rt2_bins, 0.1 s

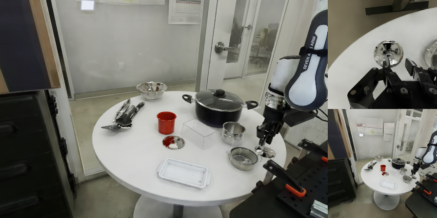R 336 -152 51, 0 0 -100, 10 99 0, 40. Camera 38 552 519, 74 -50 -45, -56 -83 2

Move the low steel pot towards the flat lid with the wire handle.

0 127 149 130 128 128 147 139
